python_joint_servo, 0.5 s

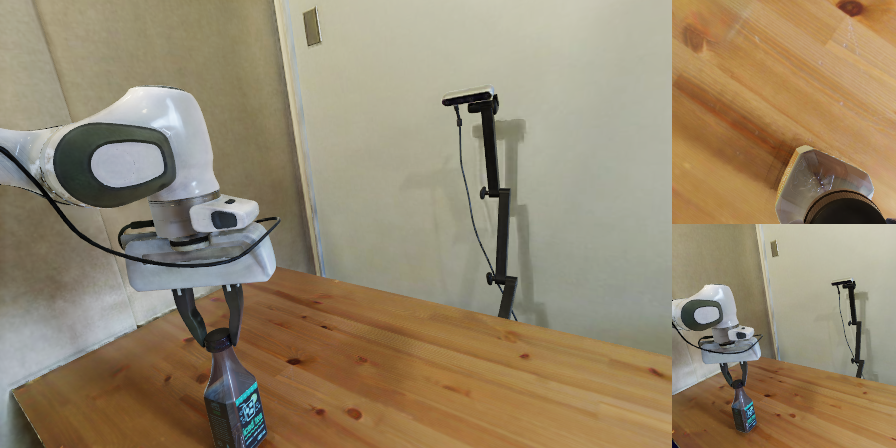R joints -6 -24 1 -131 1 108 8, 433 -33 192, 1 1 -100, 53 -85 -1, 41. Camera 166 -479 472, 76 59 -27, 58 -81 -12
arm.servo_j([-0.109, -0.418, 0.024, -2.288, 0.017, 1.892, 0.139])
arm.gripper.move(0.041)

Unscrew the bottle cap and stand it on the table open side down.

arm.servo_j([0.081, -0.417, -0.128, -2.294, -0.074, 1.897, -0.973])
arm.gripper.move(0.034)
